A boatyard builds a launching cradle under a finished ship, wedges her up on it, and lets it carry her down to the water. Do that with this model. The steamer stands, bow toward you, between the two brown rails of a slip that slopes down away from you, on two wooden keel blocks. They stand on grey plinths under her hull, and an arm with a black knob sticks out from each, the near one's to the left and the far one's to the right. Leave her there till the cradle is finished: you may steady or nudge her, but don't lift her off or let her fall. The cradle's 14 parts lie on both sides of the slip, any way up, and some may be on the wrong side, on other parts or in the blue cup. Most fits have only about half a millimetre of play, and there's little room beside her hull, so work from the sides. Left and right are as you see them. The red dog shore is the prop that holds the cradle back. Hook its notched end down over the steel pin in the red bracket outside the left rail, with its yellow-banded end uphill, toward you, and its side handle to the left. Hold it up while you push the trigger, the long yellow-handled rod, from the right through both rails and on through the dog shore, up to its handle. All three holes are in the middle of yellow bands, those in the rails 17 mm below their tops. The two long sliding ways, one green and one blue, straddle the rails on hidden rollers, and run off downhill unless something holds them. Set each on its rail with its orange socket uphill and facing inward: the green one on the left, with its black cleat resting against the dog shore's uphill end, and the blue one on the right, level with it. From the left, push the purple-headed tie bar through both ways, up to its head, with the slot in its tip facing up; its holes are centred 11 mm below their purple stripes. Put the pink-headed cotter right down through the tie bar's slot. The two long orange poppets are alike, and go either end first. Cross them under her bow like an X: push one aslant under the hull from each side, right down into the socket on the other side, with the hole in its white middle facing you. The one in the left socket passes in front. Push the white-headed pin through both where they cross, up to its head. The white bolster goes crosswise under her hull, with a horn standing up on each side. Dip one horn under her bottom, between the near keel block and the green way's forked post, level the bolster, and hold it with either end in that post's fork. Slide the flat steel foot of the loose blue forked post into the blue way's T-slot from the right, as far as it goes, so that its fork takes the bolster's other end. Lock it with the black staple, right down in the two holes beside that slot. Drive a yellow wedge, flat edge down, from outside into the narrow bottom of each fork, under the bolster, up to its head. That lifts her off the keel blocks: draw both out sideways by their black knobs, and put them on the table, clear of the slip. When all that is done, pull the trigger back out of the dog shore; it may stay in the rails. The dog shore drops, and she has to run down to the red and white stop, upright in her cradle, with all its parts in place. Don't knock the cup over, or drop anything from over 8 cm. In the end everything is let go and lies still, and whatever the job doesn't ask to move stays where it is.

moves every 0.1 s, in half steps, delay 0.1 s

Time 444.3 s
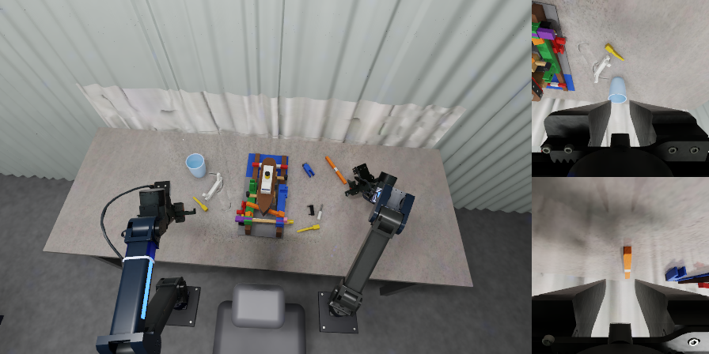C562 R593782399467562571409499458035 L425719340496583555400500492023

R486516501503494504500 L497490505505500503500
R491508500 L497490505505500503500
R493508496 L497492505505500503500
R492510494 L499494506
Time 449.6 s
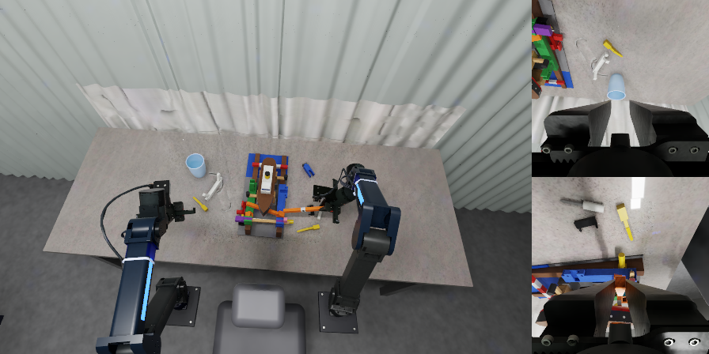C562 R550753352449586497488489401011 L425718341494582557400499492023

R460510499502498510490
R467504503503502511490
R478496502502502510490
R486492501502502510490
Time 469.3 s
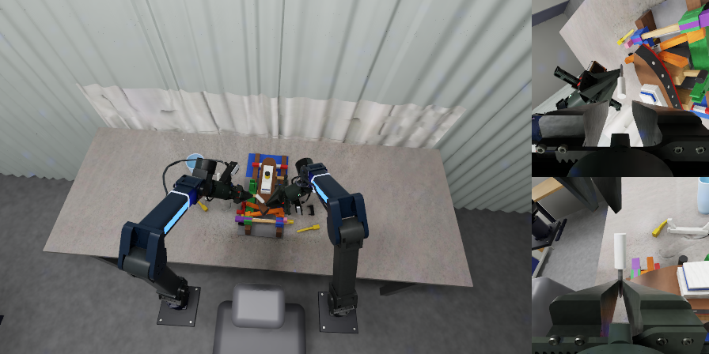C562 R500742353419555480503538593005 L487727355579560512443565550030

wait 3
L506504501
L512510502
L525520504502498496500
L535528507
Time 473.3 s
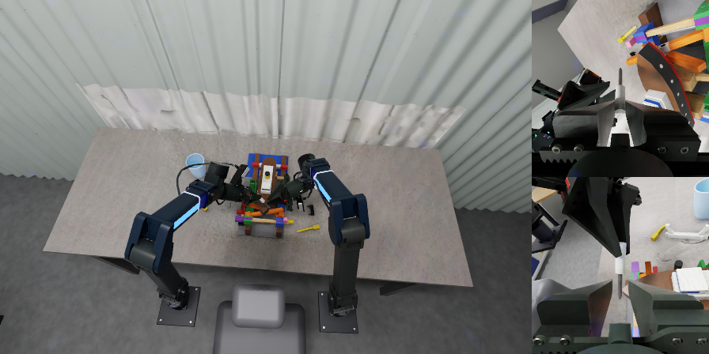C562 R502736355418554481502537593019 L495733357580559513444566550012

R518478505
R513488500
R505498498
R504502497
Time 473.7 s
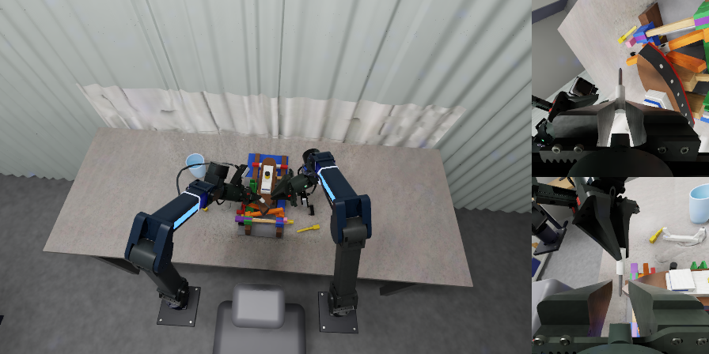C562 R504732357418554480502537593019 L495733357580559513444566550012

R503504499
R503506499
R503506499
R503504499
R503504499
hold
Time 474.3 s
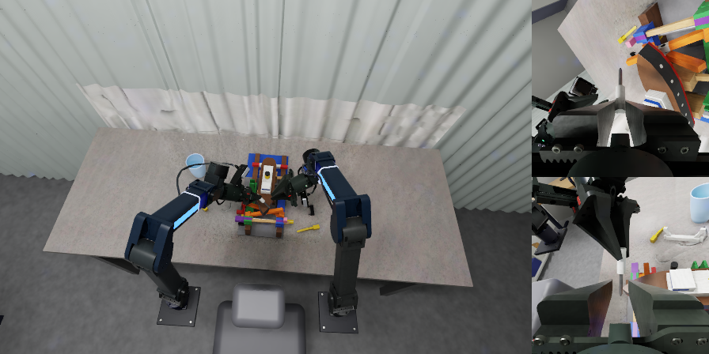C562 R505732357418554480502537593019 L495733357580559513444566550012

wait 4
R512498504505500498500 L496504491502502501490
R522496505511500497500 L493510483504506502490
R555492511527500492500 L488522462508516506490
R583484515543500487500 L484530446513522509490
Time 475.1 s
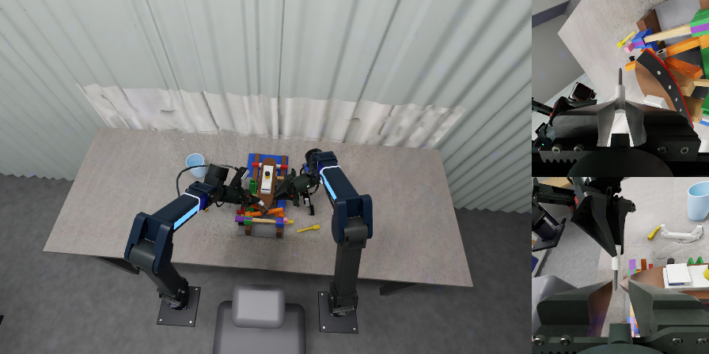C562 R508732357419557482503534594019 L494736354579560511444565552012

R606482518553500481500 L479540432517528511490
R614484515558498476500 L479540430519532510490
R616486507558494472500 L479542430522534510490
R619486502558494467500 L479542428525536509490
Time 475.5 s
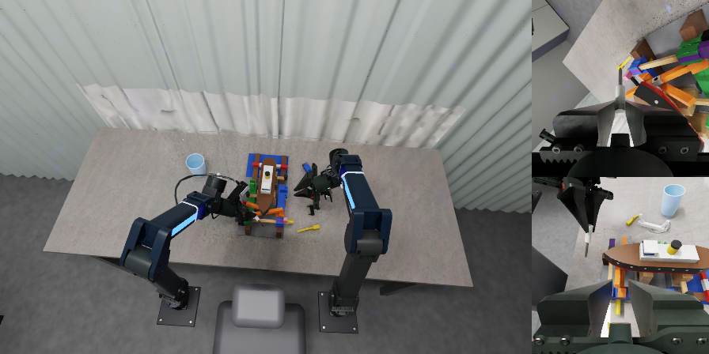C562 R528729359427568502506504600019 L490743342577564503451556566012

R618486495554492463500 L481542429528538508490
R618486491551492459500 L484542432532540508490
R616486482546492456500 L486544441537542506490
R616486478543492453500 L489544444543542505490
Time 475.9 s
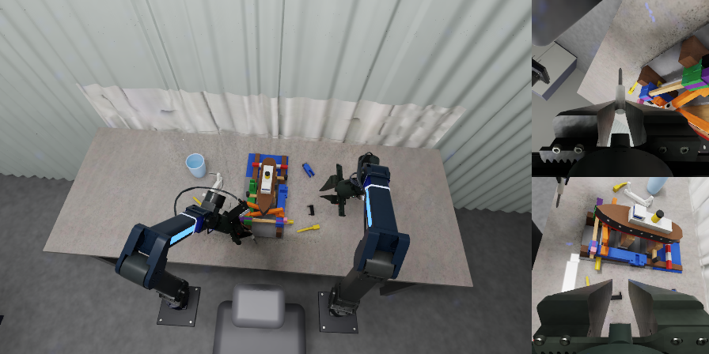C562 R550727356442579522501474597019 L487752327573568494467543584012

R615484471539490448500 L494542456547542505490
R616484465535490446500 L497538467550542504490
R612486455528490443500 L501532480553538503490
R610486450525490441500 L506530485554536501490
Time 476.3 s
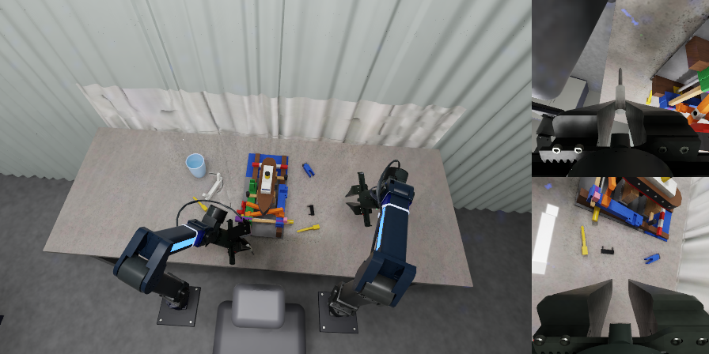C562 R571725349465586538487456589019 L486760318570571493491518598012

R605484443519490440500 L510524494554534501490
R604482440515490438500 L513520500556532501490
R597480432509492437500 L517514507556530501490
R594480425503492436500 L519510510556528501490
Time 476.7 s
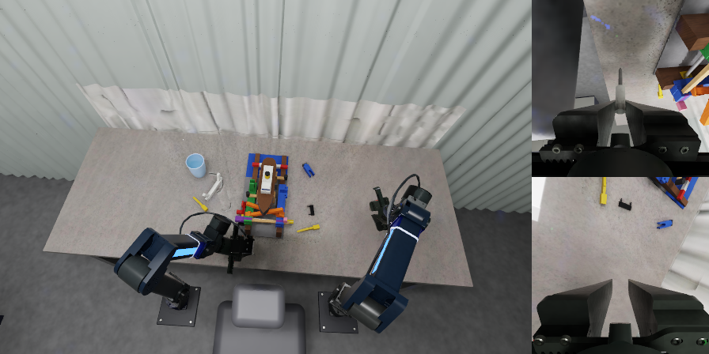C562 R589723337494589545469456584019 L487765315569573501513486598012

R587480417495494436500 L521502516557524499490
R585480414490494438500 L523498517559522500490
R573478414486496441500 L527492521560520498490
R566478415483496443500 L528486524562518499490
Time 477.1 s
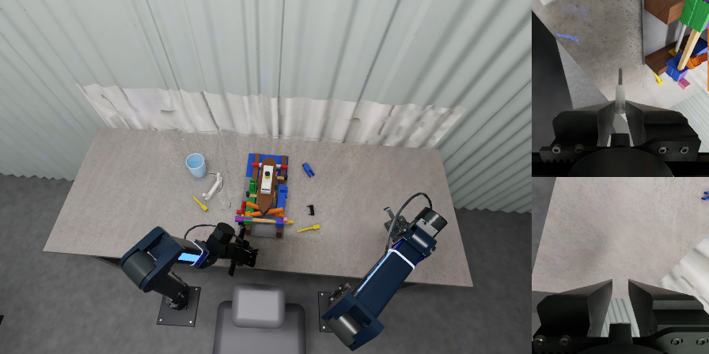C562 R604722320524588541454474585019 L491766316570570514529454584012

R552478424482498452500 L529480527562514499490
R544478435483498459500 L531476528562512499490
R529482459488498471500 L530474529563508502490
R522482476492498477500 L527472530563504504490
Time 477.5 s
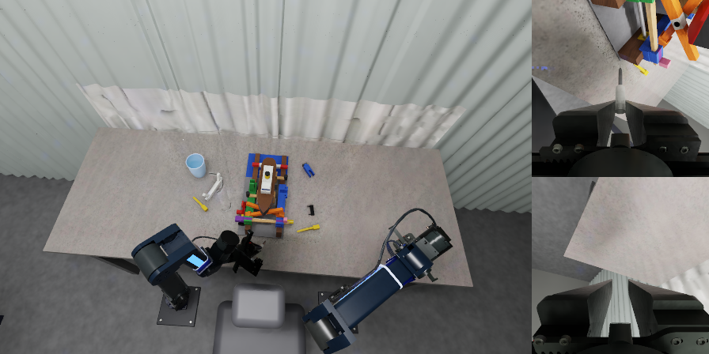C562 R611720305546584531450495587019 L496765319572563531538428558012

R515484492499498486500 L522474532561498510490
R512486499501498489500 L516478534559494513490
R509486505505498491500 L507490533557492521490
R508486506505498491500 L498498533555488525490
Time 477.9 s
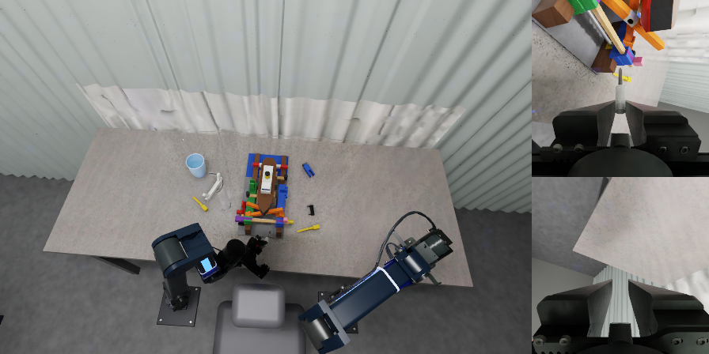C562 R613720302549583528449501586019 L501762323568553550546416528012

R510486507505500491500 L490506531549486531490
R510486507504500493500 L483512527546484536490
R506490506503500495500 L481514526538484534490
R504492502 L477514526533484531490
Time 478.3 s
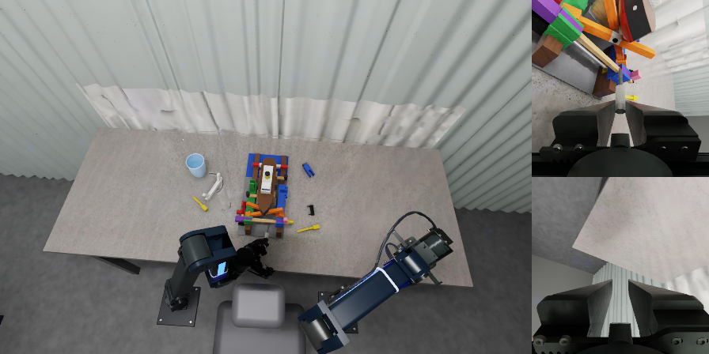C562 R613719303551581529449501586019 L500765327554549568562422506012

R502494501 L485506533521488520490
L491502538512492511490
L494500533507494504490
L494502524
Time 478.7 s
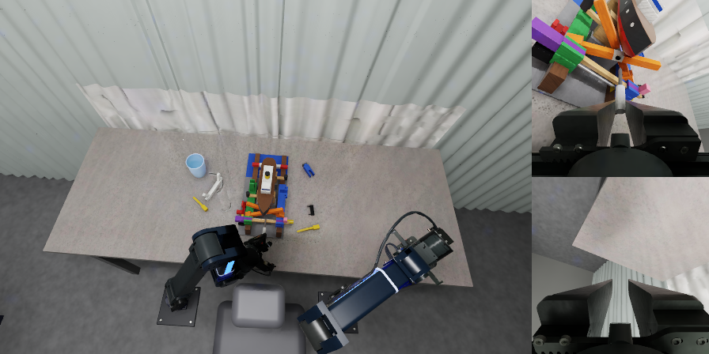C562 R614718303552580529449502586019 L499767333544546577572430501012

L496498512
L497496505
hold
hold
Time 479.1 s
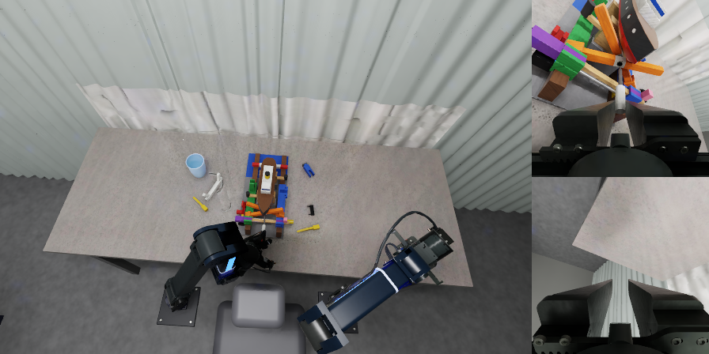C562 R614718303552580529449502586019 L498768336543545578572431500012

L497498501
L497498501
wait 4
L498498504
L497498505502498496490
L497498505
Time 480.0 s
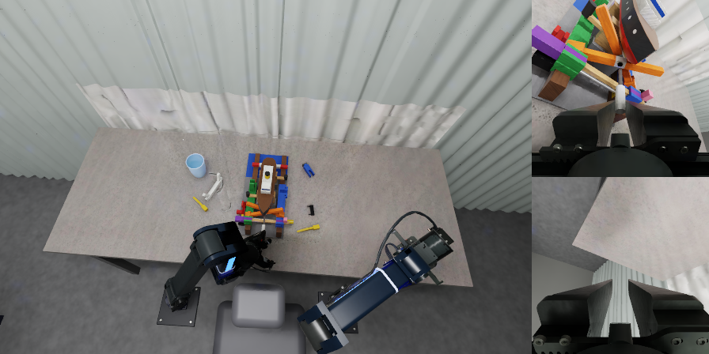C562 R614718303552580529449502586019 L498767336543545578572430501012

hold
L499502506
L500504509
L501504512
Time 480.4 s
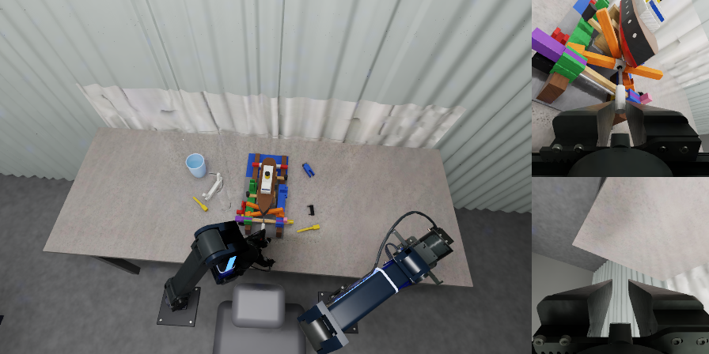C562 R614718303552580529449502586019 L498767337543544579570429501013

L501502512
L500504513
L500504513
L501504507
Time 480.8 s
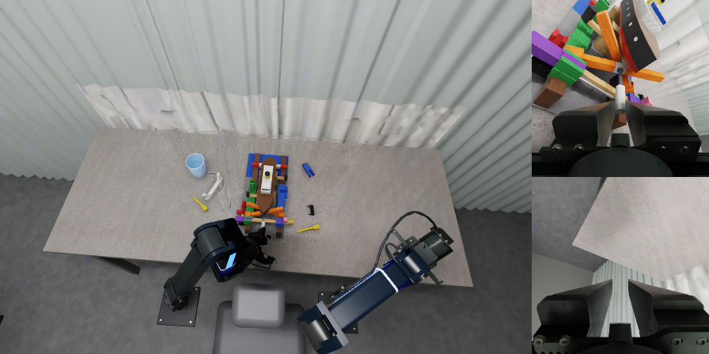C562 R614718303552580529449502586019 L498767339543544579570429501013

hold
hold
hold
L500502500
L500500500
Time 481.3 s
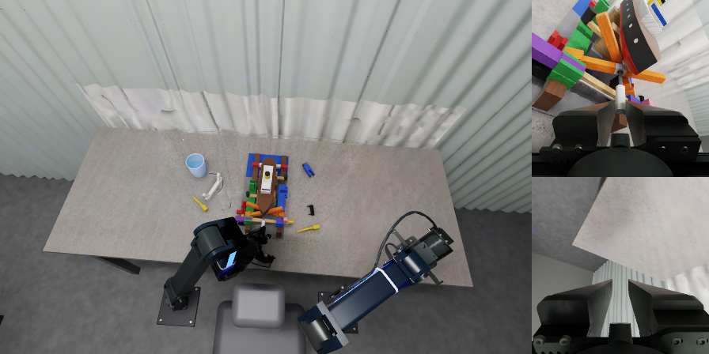C562 R614718303552580529449502586019 L498767340543544579570429501012

L498500504
L499498506
L499498511
L501498512
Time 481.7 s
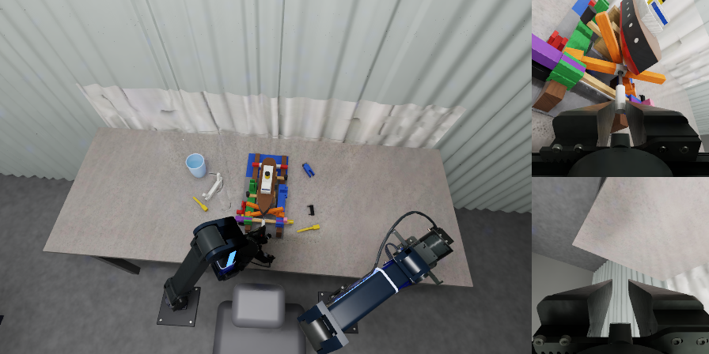C562 R614718303552580529449502586019 L498768340543544579571429501013

L501498512
L501498512
L498498512
L498498512
